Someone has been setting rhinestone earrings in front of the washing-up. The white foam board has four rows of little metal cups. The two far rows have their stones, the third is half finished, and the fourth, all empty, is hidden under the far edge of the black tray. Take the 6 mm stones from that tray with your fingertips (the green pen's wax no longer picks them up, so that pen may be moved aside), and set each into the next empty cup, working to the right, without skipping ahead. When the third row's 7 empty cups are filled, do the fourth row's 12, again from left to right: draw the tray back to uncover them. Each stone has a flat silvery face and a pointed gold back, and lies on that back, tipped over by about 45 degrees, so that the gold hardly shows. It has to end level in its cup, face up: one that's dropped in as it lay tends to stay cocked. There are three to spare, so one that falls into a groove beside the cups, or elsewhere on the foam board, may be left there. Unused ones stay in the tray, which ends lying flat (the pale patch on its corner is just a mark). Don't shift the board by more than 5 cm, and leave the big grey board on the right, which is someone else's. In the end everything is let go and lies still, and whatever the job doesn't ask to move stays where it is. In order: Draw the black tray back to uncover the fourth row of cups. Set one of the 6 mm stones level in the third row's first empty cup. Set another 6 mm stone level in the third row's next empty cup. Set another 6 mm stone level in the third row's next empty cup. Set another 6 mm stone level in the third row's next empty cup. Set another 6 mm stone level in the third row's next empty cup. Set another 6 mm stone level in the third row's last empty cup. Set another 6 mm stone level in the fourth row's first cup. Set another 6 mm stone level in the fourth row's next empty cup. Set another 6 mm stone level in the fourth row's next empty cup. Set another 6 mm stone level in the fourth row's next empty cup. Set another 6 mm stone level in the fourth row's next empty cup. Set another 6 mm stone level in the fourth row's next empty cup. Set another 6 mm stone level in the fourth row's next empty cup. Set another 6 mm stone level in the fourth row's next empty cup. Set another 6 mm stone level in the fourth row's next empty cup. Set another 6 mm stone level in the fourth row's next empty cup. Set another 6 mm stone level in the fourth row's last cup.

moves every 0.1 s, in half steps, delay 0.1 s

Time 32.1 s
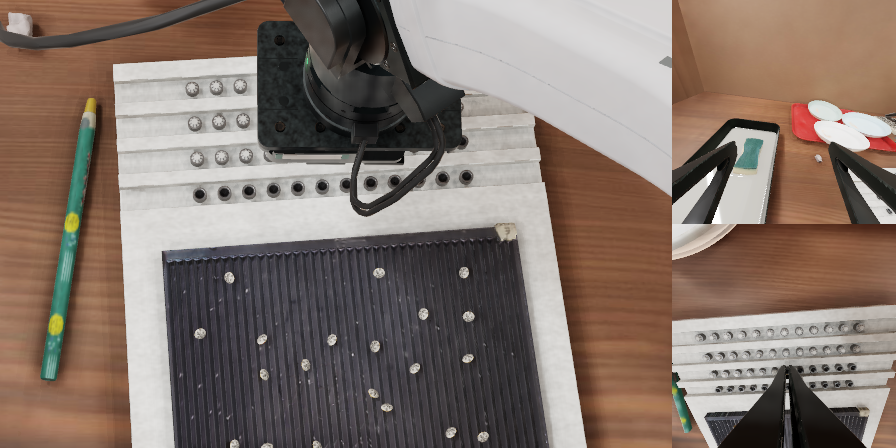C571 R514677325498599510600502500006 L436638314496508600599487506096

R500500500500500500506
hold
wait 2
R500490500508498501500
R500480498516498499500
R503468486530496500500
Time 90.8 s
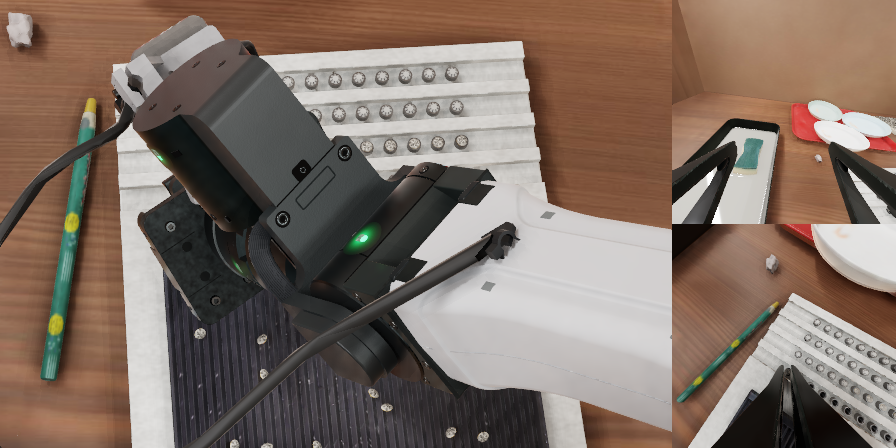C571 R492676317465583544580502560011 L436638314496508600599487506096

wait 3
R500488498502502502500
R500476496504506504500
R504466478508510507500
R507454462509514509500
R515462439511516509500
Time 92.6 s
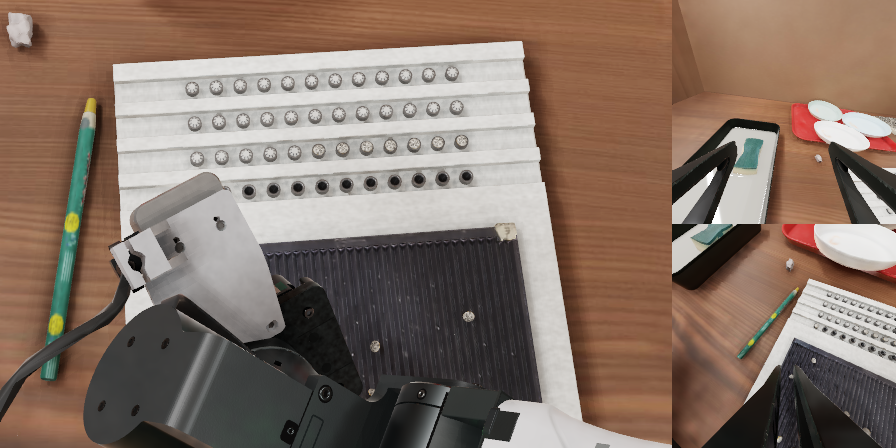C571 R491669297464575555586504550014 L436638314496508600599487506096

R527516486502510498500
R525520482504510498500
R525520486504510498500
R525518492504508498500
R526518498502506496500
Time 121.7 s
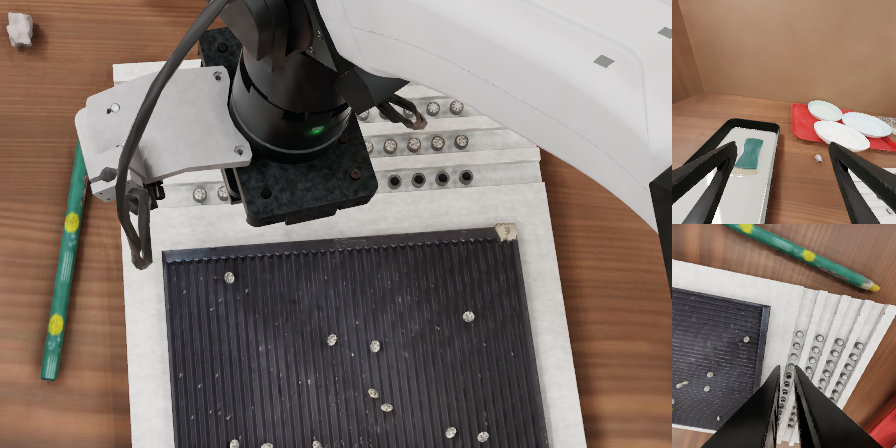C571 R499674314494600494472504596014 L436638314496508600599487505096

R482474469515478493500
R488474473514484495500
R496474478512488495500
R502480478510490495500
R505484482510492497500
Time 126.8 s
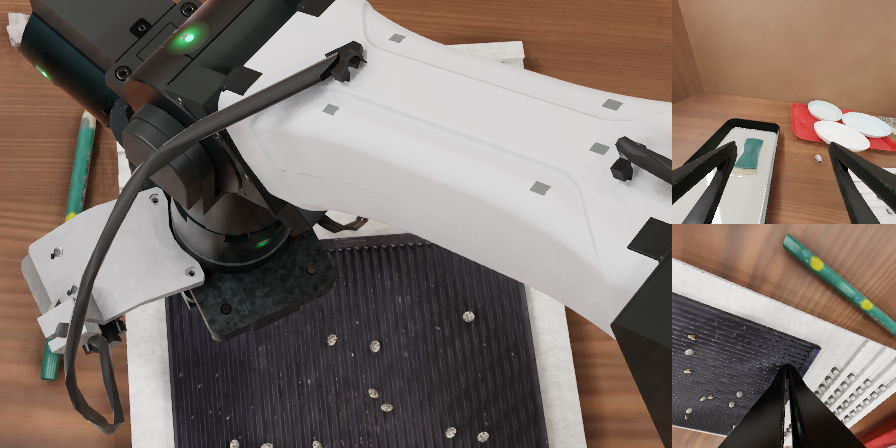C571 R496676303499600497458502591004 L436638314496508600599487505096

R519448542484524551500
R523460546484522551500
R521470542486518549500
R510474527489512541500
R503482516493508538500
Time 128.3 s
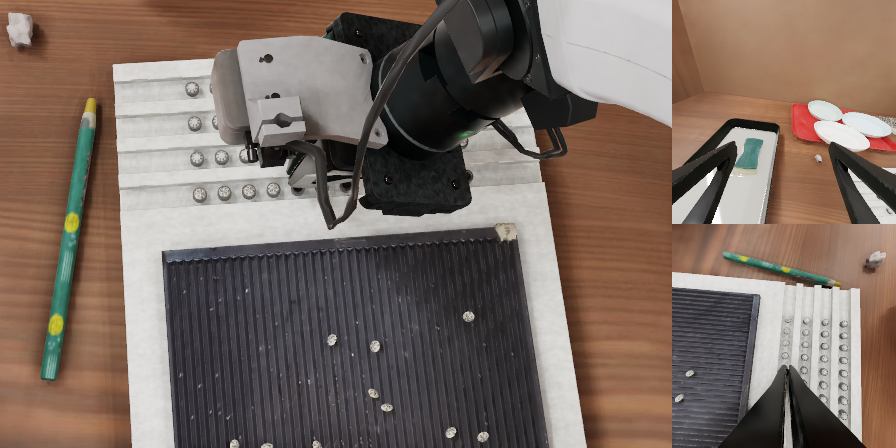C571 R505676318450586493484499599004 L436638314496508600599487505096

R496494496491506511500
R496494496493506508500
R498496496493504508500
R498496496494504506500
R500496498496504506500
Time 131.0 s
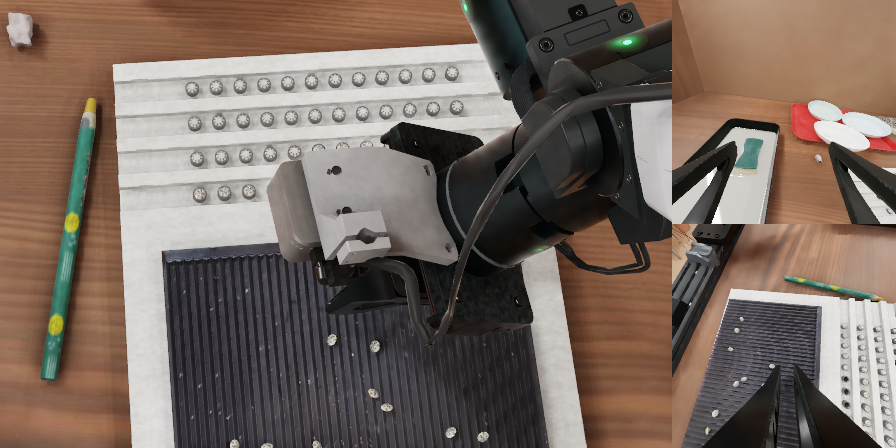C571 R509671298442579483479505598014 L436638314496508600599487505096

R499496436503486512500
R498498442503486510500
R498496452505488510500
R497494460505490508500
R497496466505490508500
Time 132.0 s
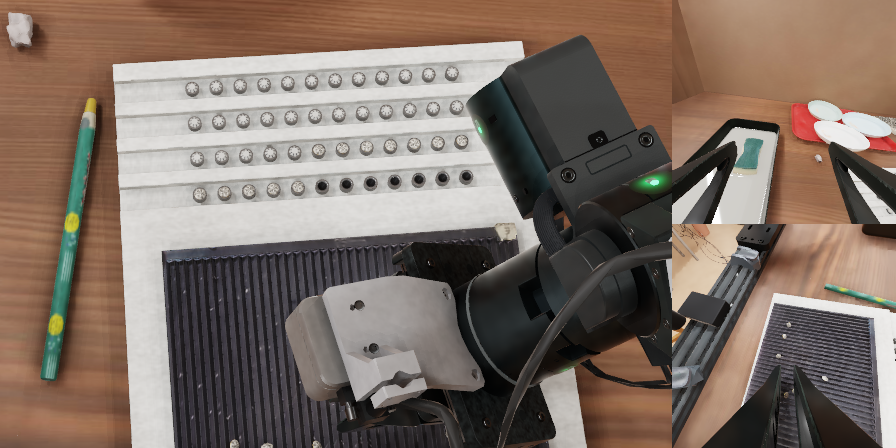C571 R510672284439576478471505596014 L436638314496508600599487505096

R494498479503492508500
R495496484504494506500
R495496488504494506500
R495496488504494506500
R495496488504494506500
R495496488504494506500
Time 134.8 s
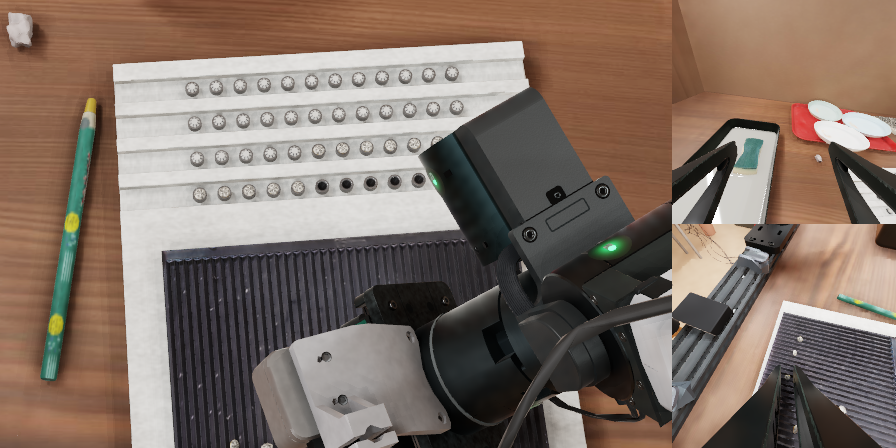C571 R506675280437574477467501594014 L436638314496508600599487505096

hold
hold
hold
hold
R502502502500500500491
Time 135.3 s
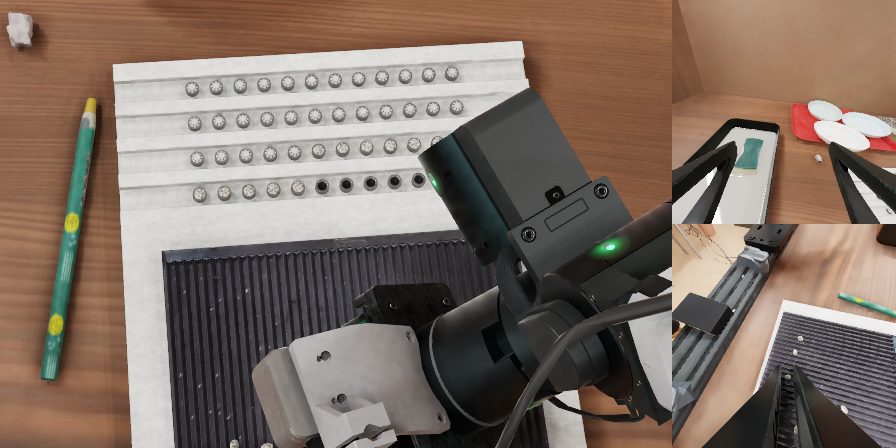C571 R506675280438574477467502594014 L436638314496508600599487505096

R502502502500500500491
hold
hold
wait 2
R500490504503502490506
R500478506507504483500
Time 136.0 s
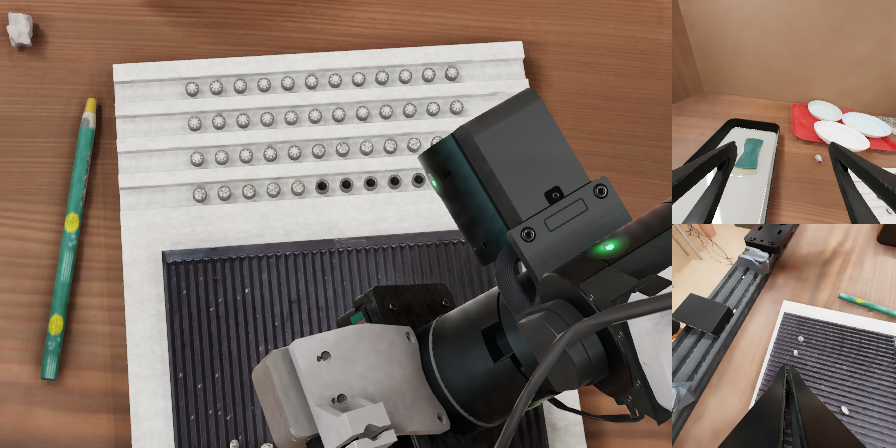C571 R506675279437574476467502594004 L436638314496508600599487505096

R499466534512508473500
R497456564519510467500
R489456595522510472500
R488466605520510471500
R495480592516510475500
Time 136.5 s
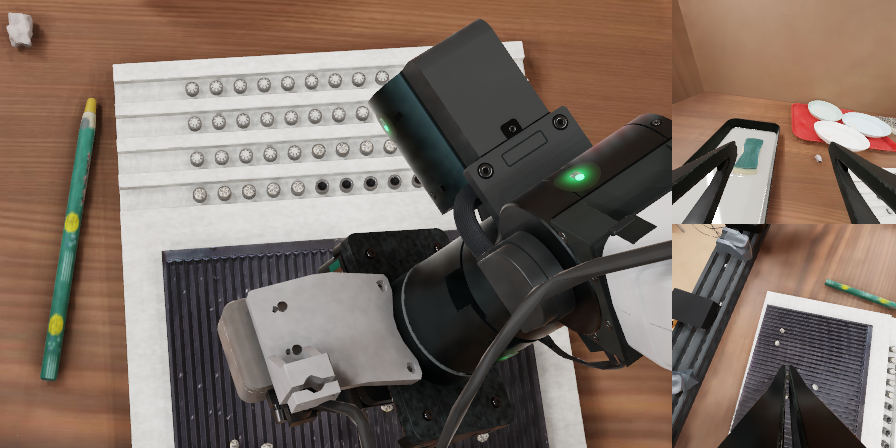C571 R506671287454587482471504595004 L436638314496508600599487505096

R497484594516508475500
R499486596514508475500
R499488594514508477500
R499494588514508479500
R500496578513508481500
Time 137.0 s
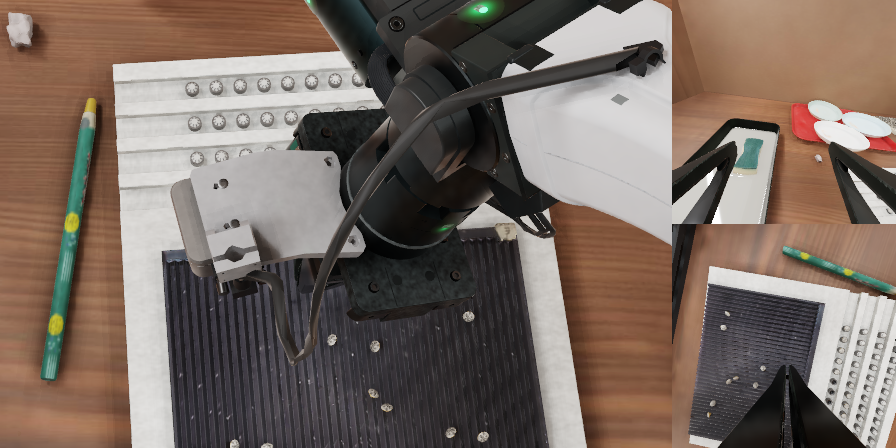C571 R506672303471595489475504597004 L436638314496508600599487505096

R501498570511508483500
R501496560509508487500
R502494552509506491500
R501490542507506492500
R500494532506506494500
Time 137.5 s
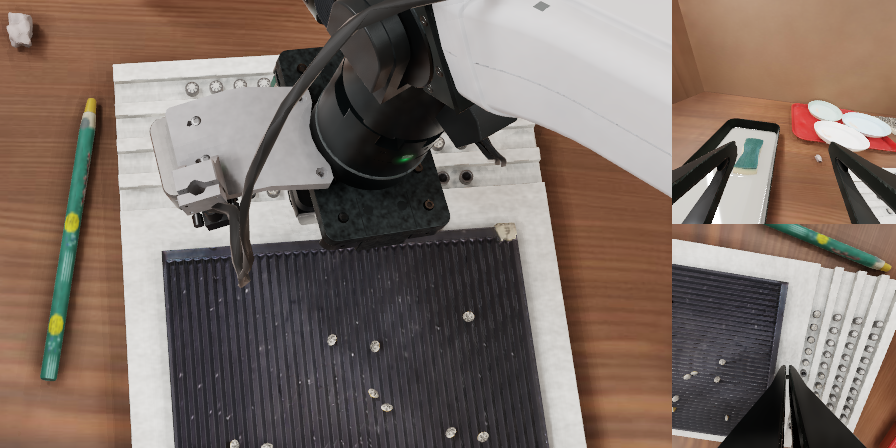C571 R507675313482598493477502597004 L436638314496508600599487505096

R496496528506506494500
R496500524504506494500
R494500522507506492500
R492500521506506494500
R489496519506504496500
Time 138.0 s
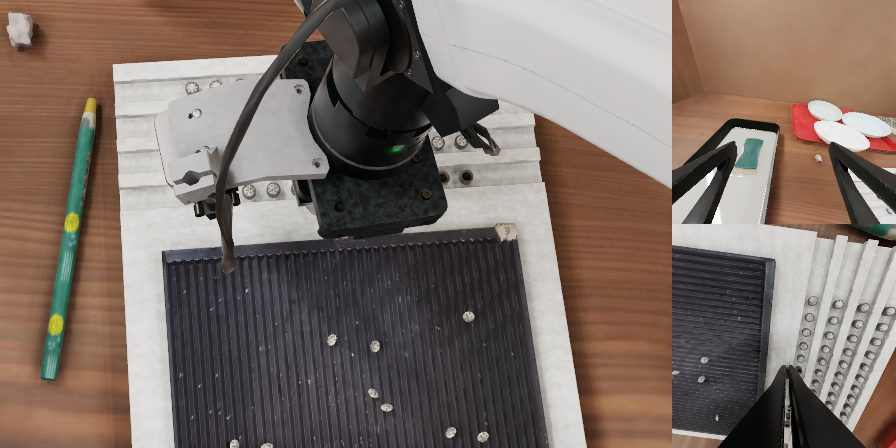C571 R508677315489599494480503598004 L436638314496508600599487505096

R489494517506502498500
R489494515
R489494515
R489494515
R489494515
R489494515
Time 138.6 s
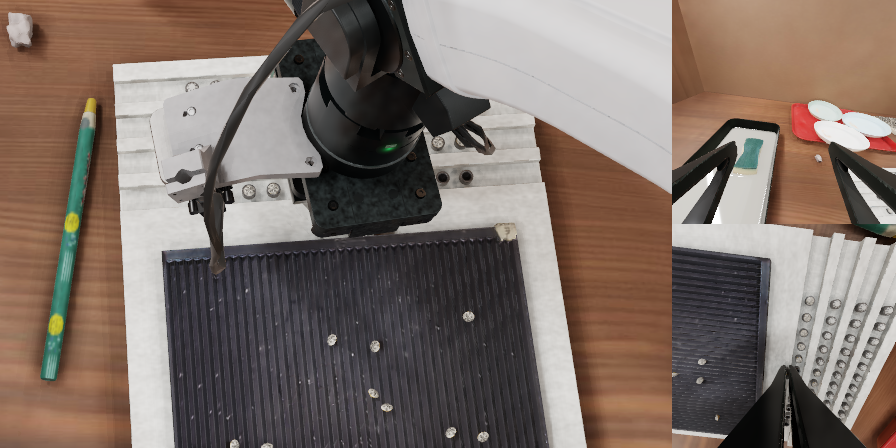C571 R508677316491599495481503598004 L436638314496508600599487505096

R491494511
R494494506
R496496504
R496496502
R496496502
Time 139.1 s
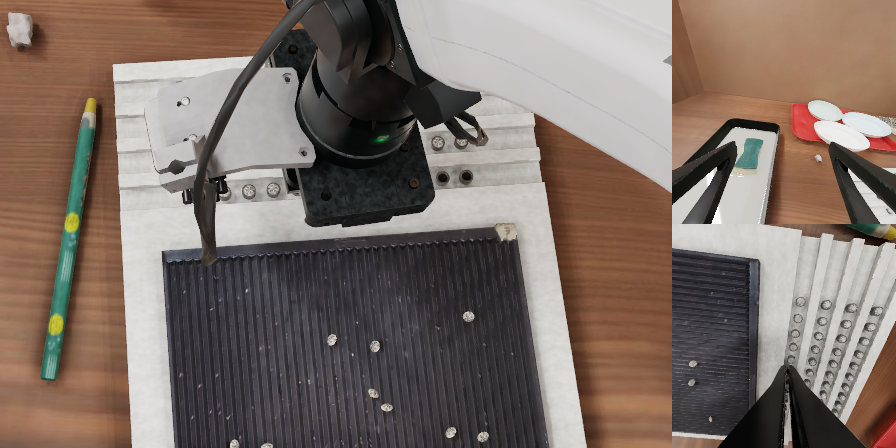C571 R507677317491600497481501598004 L436638314496508600599487505096

R496496500
R498496500
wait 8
R498498500500500500514
R498498500500500500510
hold
hold
hold
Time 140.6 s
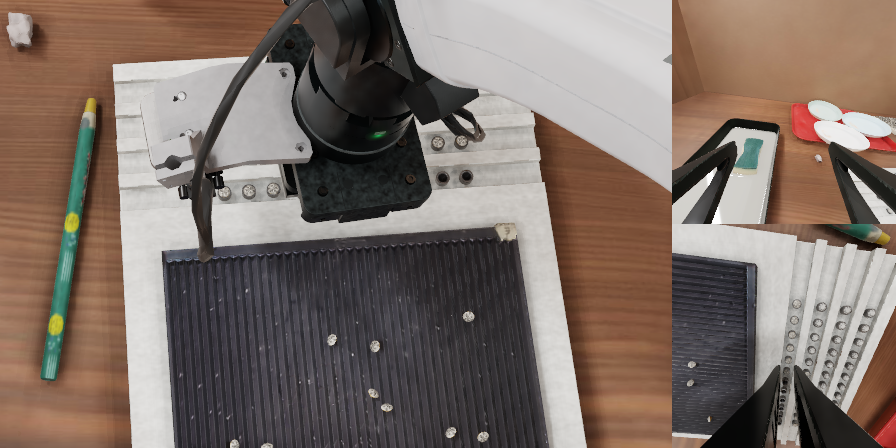C571 R507677318491600498481500598014 L436638314496508600599487505096

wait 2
R500488498498506498500
R500478496500510496500
R501468484502516494500
R504460470505522492500
R510458451507526490500
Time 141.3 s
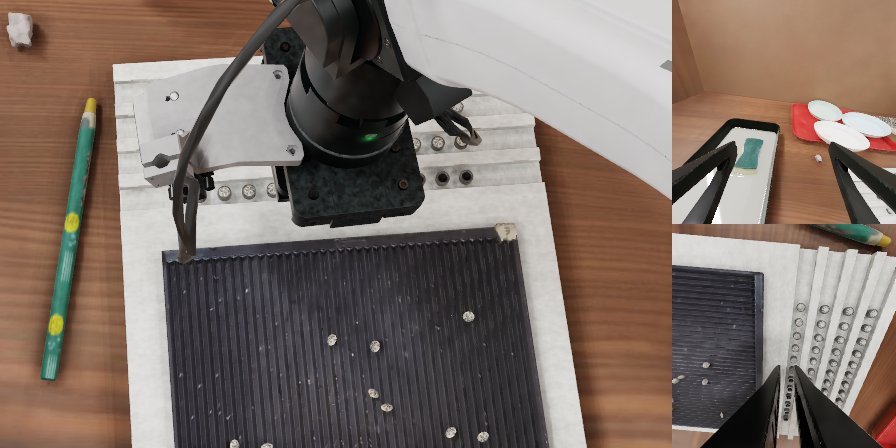C571 R506675315493600496485503599014 L436638314496508600599487505096

R515468439507526488500
R523488440503524488500
R528504444501522486500
R530510450501520486500
R528508452501518488500
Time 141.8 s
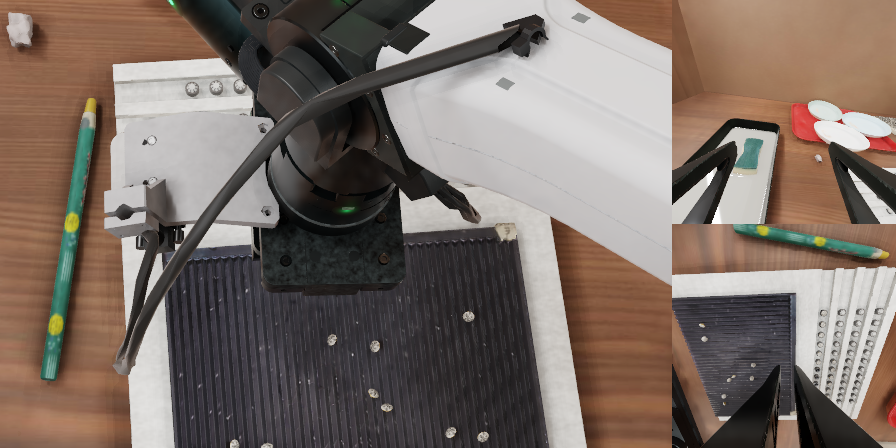C571 R505669305495600499497501600014 L436638314496508600599487505096

R527506460501516490500
R526506468501514490500
R524508472501510490500
R524512476501510490500
R524514478501510490500
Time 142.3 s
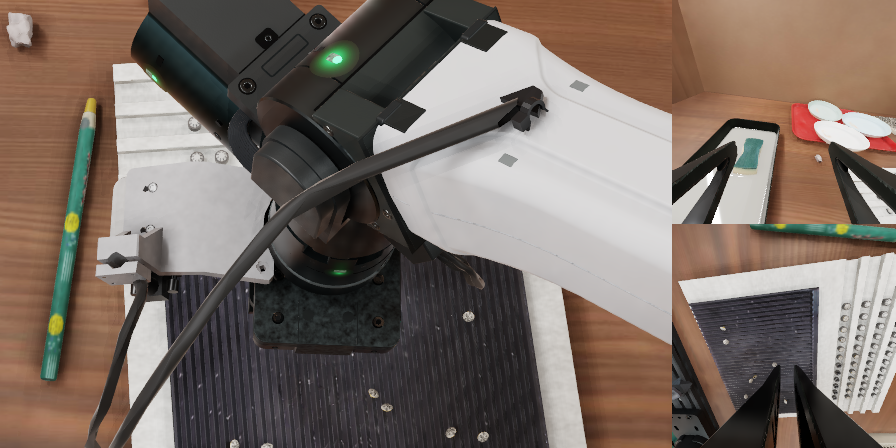C571 R506669299498600499504501600014 L436638314496508600599487505096

R526516480501510490500
R524516480503510490500
R523512484503508490500
R521508490503506492500
R520506496502504494500
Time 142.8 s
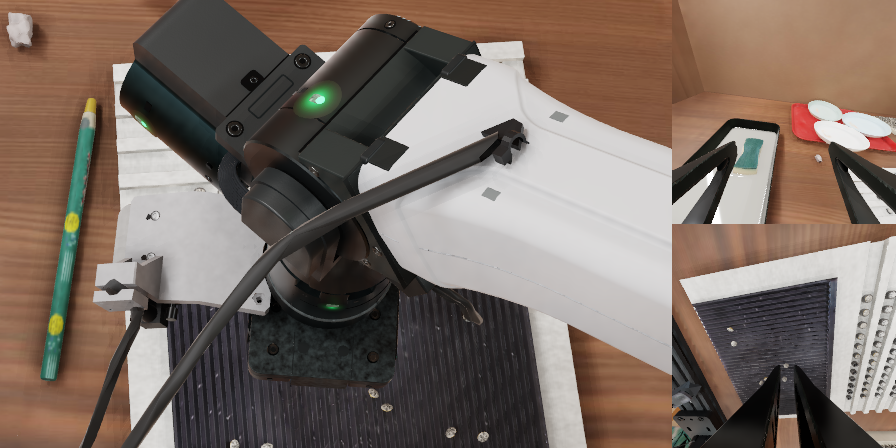C571 R507671296501600498508502600014 L436638314496508600599487505096

R520506496502502494500
R520506496502502494500
R520506496502502494500
R516504497
R510502501
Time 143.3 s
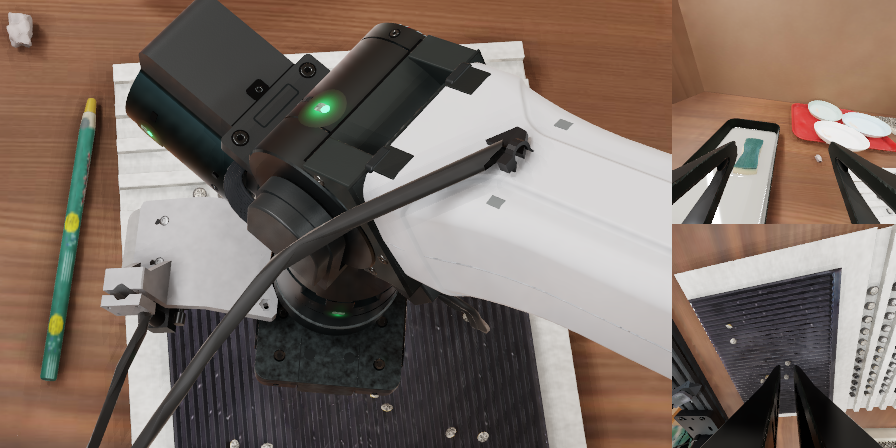C571 R509672295502600498510502600014 L436638314496508600599487505096

R506502500
hold
hold
hold
hold
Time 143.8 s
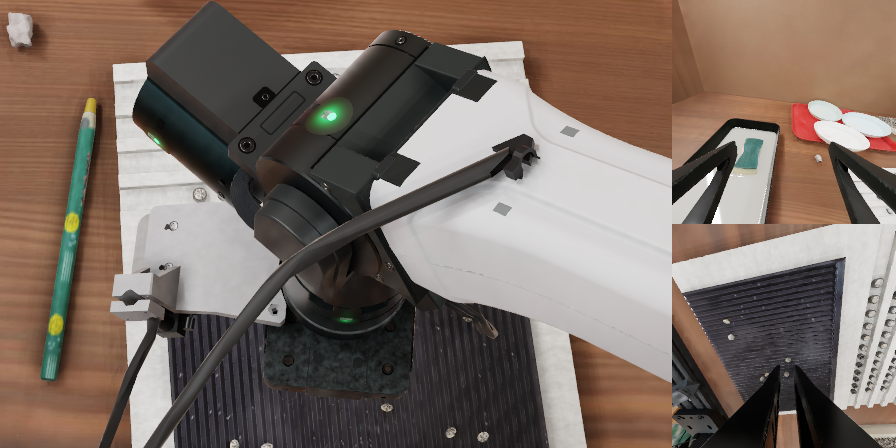C571 R510672295504600499510501600014 L436638314496508600599487505096

R500508502
R500514502
R500518500
R500520500
R500522500
R502526500
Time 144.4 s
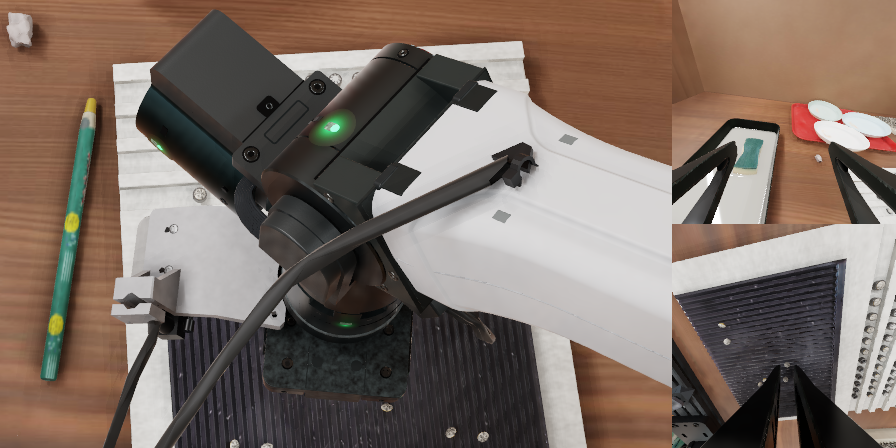C571 R509673295502600500510500600014 L436638314496508600599487505096

R504524498
R504522496496500496500
R504518496496500496500
R504516496496500496500
R504516498496500496500
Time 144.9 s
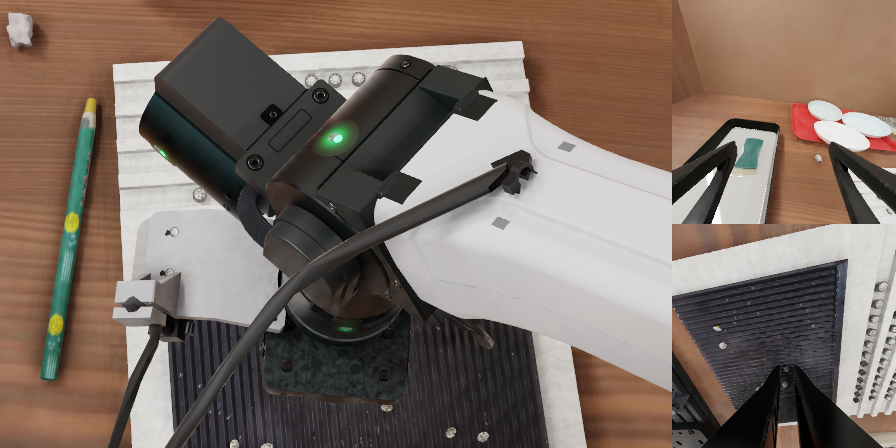C571 R509675296501600501510499600014 L436638314496508600599487505096

R502514498496500496500
R502514498496500496500
R502508498
hold
hold
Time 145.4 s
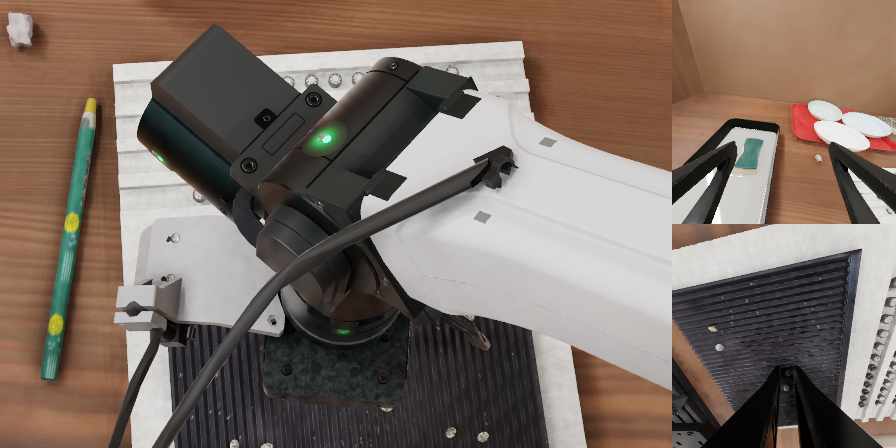C571 R510676295503600499510500600014 L436638314496508600599487505096

hold
R500500500500500500491
R500500502500500500491
hold
hold
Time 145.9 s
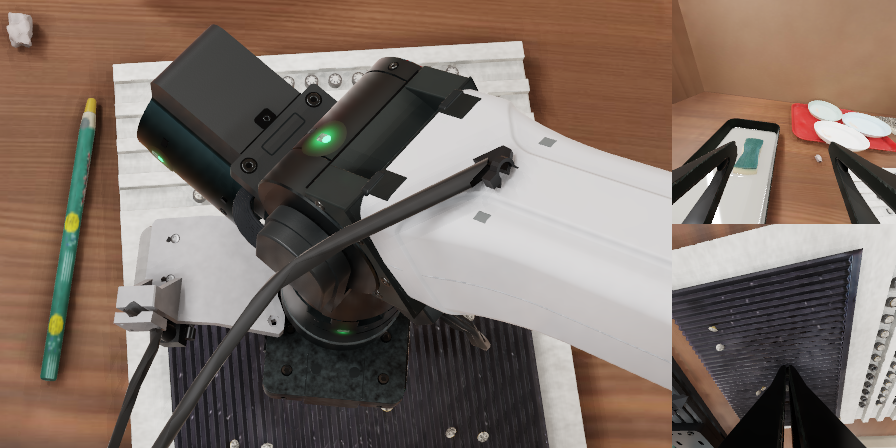C571 R510677295503600499510501600004 L436638314496508600599487505096

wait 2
R500490502499500508500
R500480504501500516500
R501468516502498528500
R502454524503496538500
R499452544505494546500
R498458558504490550500
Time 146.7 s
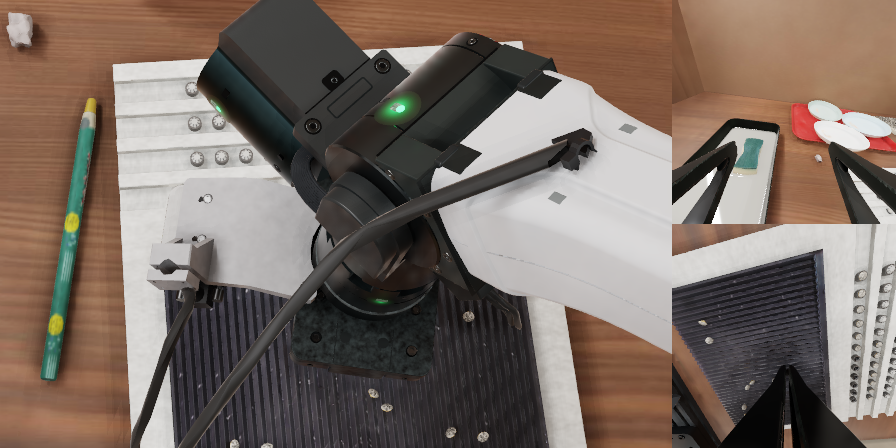C571 R511674300492600502514500599004 L436638314496508600599487505096

R499474562502488550500
R496484554501486546500
R492490531499484538500
R489504519498484532500
R487506517498486530500
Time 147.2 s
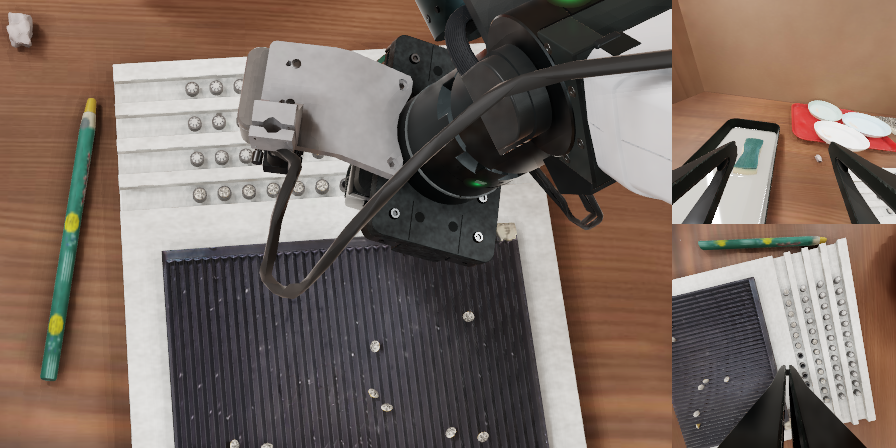C571 R513671315467594506515499599004 L436638314496508600599487505096

R491512513498488528500
R491512507496490524500
R492508503496490522500
R490502499499492518500
R492504495499492518500
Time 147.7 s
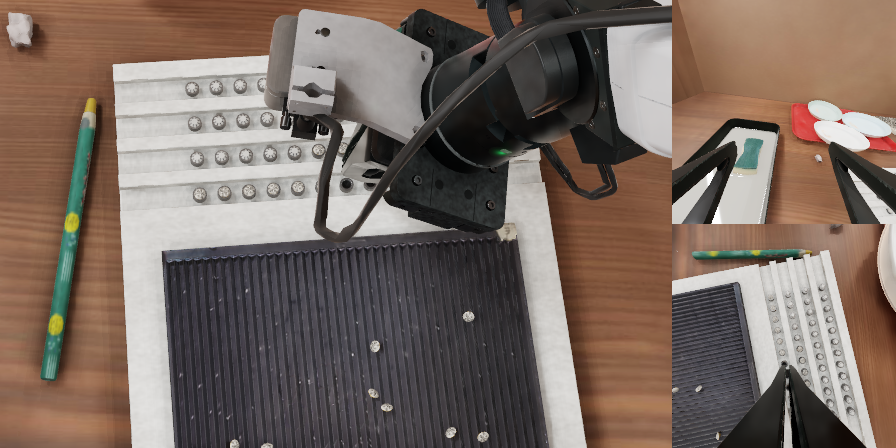C571 R513674320456589505512501599004 L436638314496508600599487505096

R493506491498492520500
R493512489498494520500
R493512487498494520500
R493504487497494516500
R493498487497494512500
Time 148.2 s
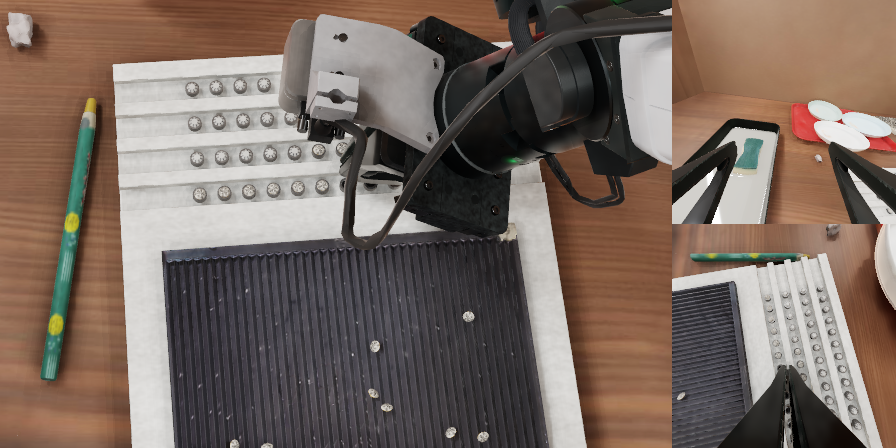C571 R512676320448586506512501599004 L436638314496508600599487505096

R493494489497494510500
R493496491499494508500
R495496492499496508500
R495496492499496508500
R496496494498496506500
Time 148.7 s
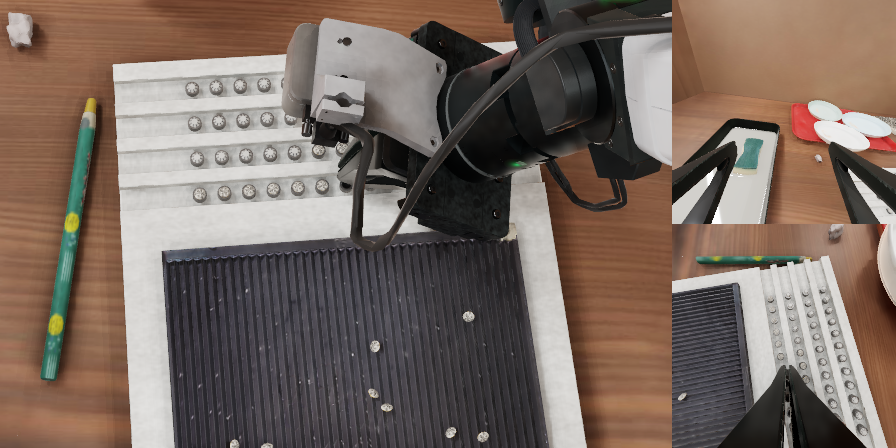C571 R512676320446584504510502599004 L436638314496508600599487505096

R496496496
R498496498
hold
hold
hold
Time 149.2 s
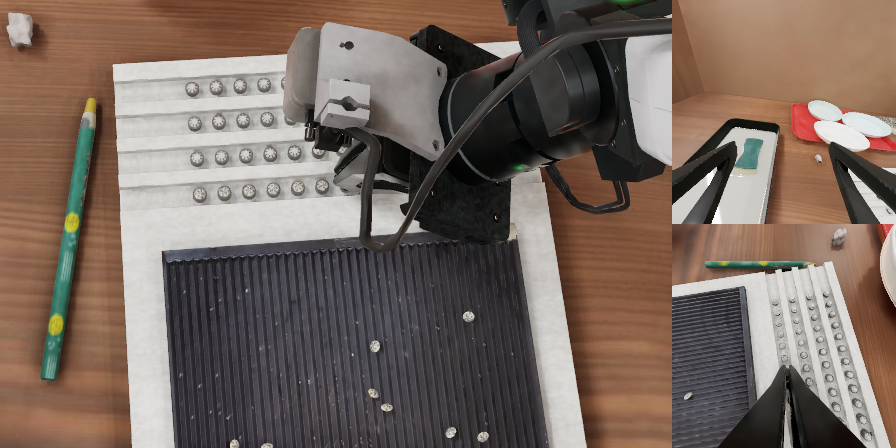C571 R511676319444583503509502600004 L436638314496508600599487505096

hold
hold
hold
R500498504502502500510
R500498504502502500510
R500498504502502500506
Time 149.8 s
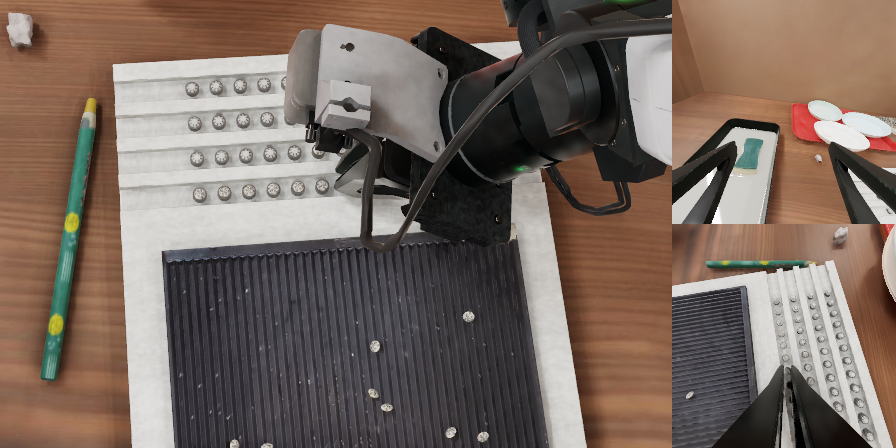C571 R512676319444583502509503600011 L436638314496508600599487505096

hold
hold
hold
R500486498500500502500
R498474494
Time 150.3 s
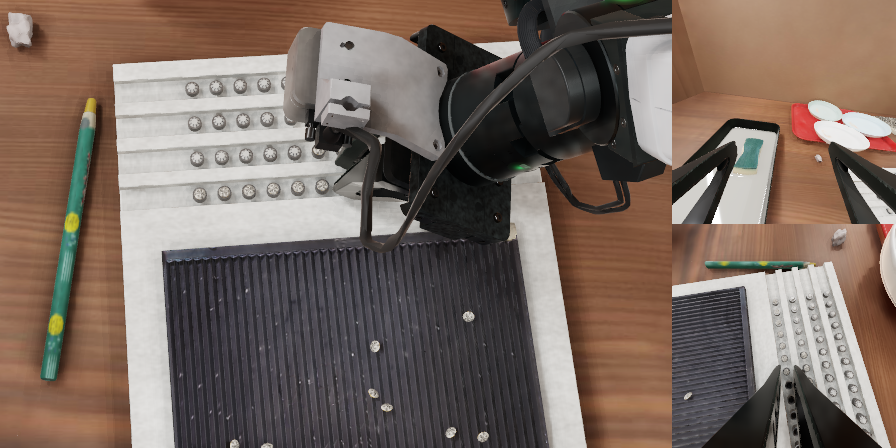C571 R511676319444583503509502600014 L436638314496508600599487505096

R492464469502500506500
R481452454505500510500
R475462428503500512500
R468478413499500512500
R470490414495500510500
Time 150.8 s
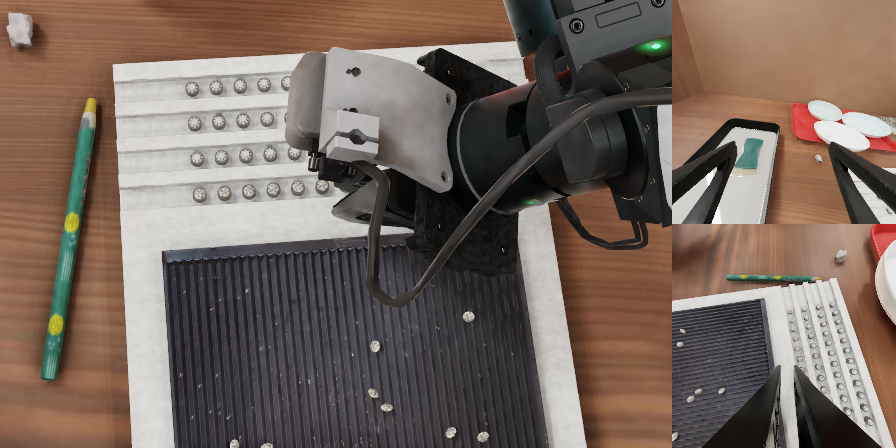C571 R510671312441581505509500600014 L436638314496508600599487505096

R472494414493502508500
R472496414495502508500
R476498416495504508500
R479502426494506506500
R483506437494508502500
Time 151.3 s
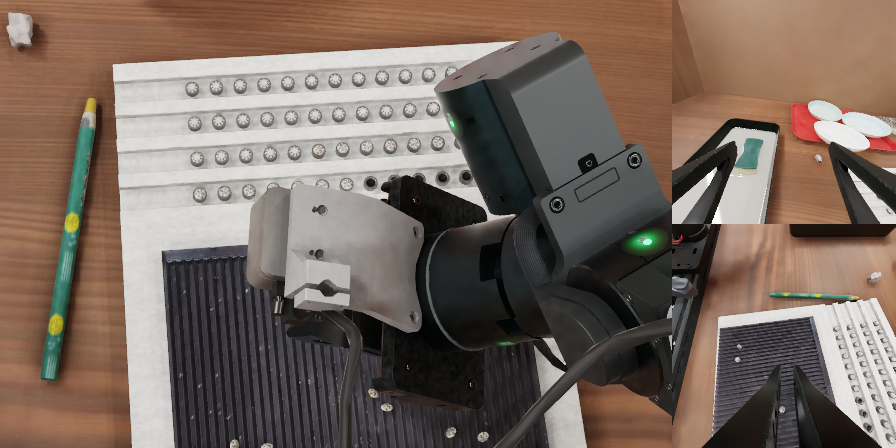C571 R504669295436577504507500600014 L436638314496508600599487505096

R488510447494508500500
R491508455496508500500
R495508465496506500500
R496506474498506500500
R496508480
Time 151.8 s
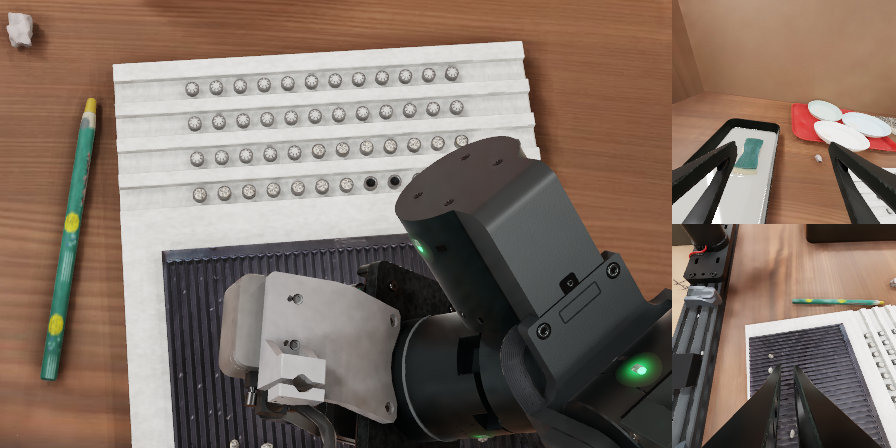C571 R501670285434575504508502600014 L436638314496508600599487505096

R496510480
R495512482498504500500
R495512482
R495510482
R497508486
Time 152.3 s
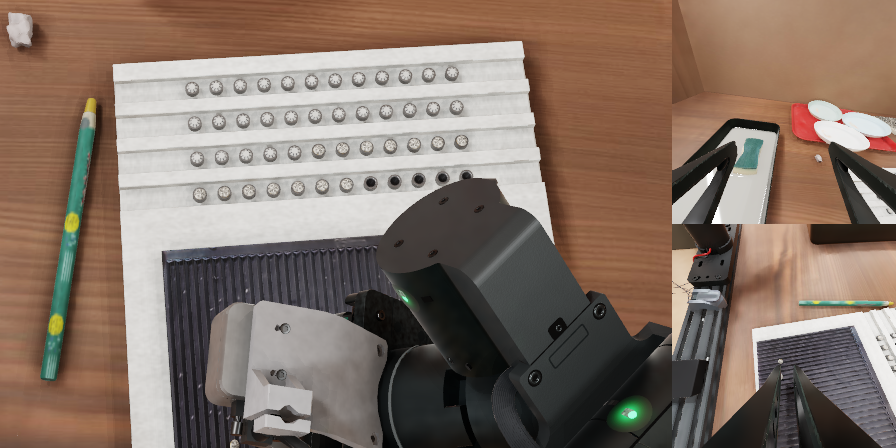C571 R499671282433574504509502600014 L436638314496508600599487505096

R501506490
R502504494
R502504494
R502504494
R502504494
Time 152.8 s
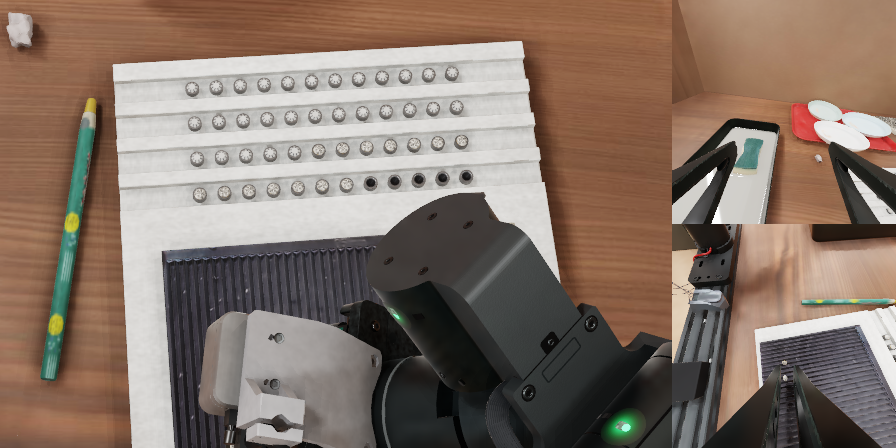C571 R499671281434575504510503599014 L436638314496508600599487505096

R502502496
hold
hold
hold
hold
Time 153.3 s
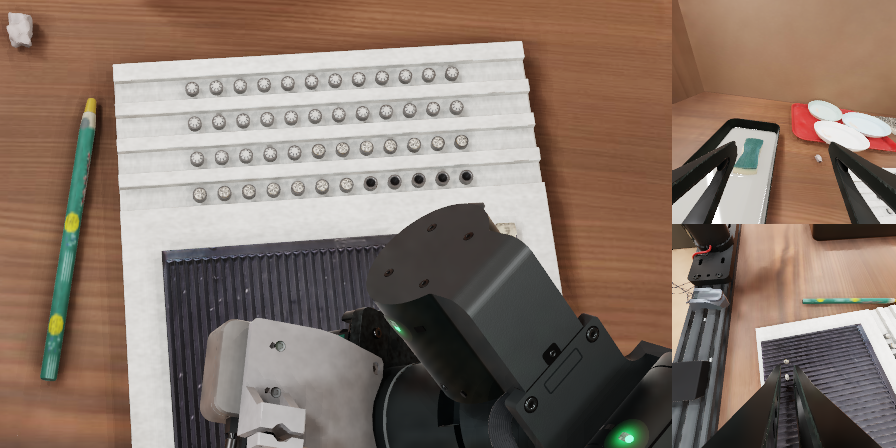C571 R499672281434575505510503599014 L436638314496508600599487505096

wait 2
R494506500502498502500
R488510501
R488516499
R492524497494500496500
R492524497494502496500
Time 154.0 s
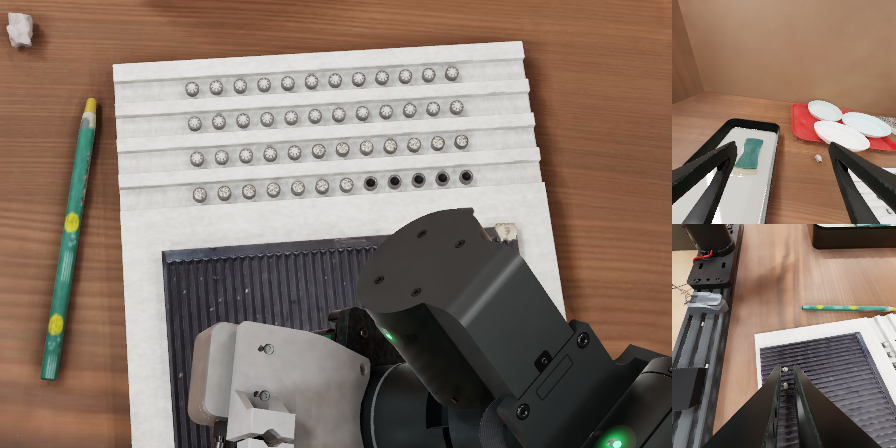C571 R497672281432573506509500600014 L436638314496508600599487505096

R492522499496502496500
R496518498
R500516498496502496500
R502512500
R502512500
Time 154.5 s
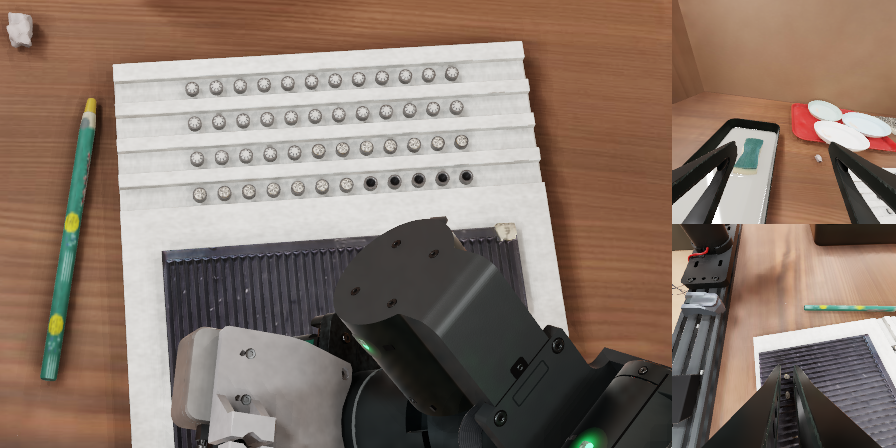C571 R495674281432573506509501600014 L436638314496508600599487505096

R502510500
R502510500
R502508500
R500504500
hold
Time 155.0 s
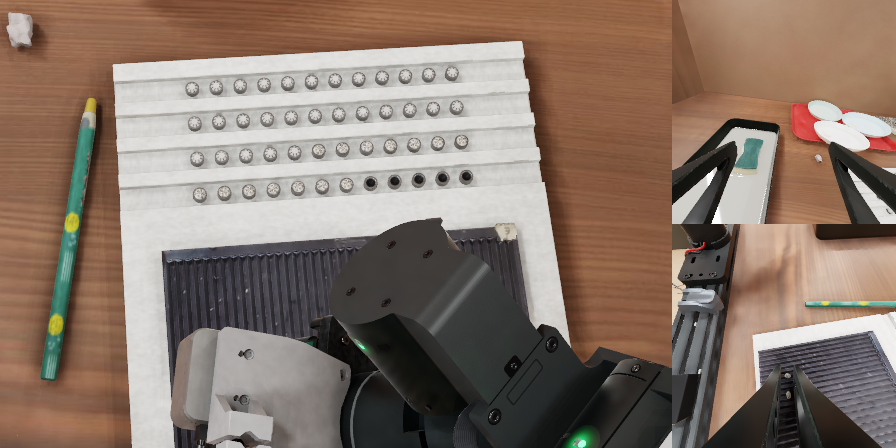C571 R495675281433574505509502600014 L436638314496508600599487505096

hold
R500500500500500500491
R500500500500500500491
hold
hold
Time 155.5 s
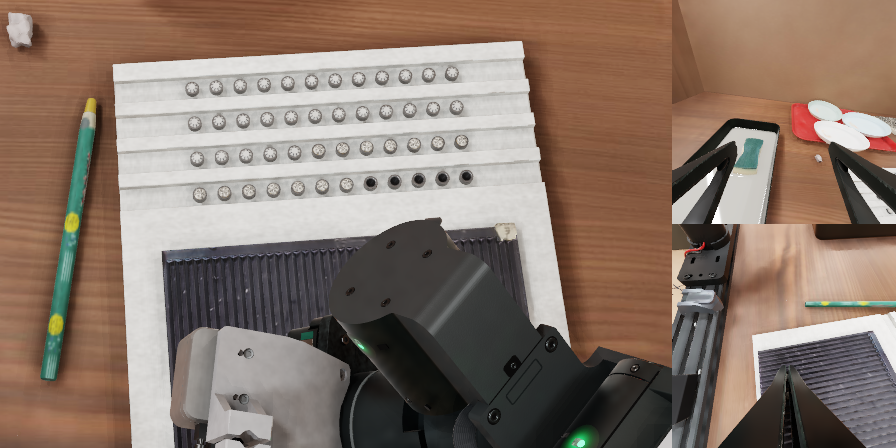C571 R495675281433574505509502600004 L436638314496508600599487505096

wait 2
R502490502501496492500
R504478504499492484500
R508466527502488476500
R512456549508484477500
R512454579514480479500
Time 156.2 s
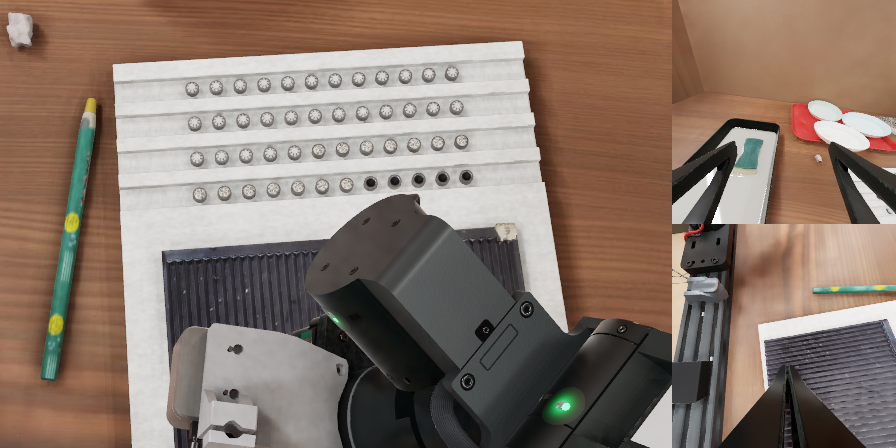C571 R499675280444583497508508599004 L436638314496508600599487505096

R513458595517478481500
R512468583517478487500
R516474581517476485500
R524478584513476483500
R518482580515478485500
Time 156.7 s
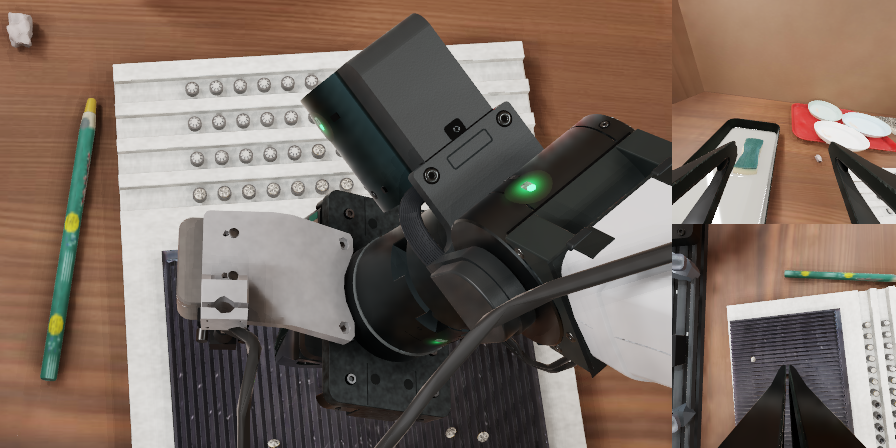C571 R504671293460591494501507600004 L436638314496508600599487505096

R522486584515478485500
R526490584513478481500
R526492580513480483500
R523496574513480483500
R521500562511482485500
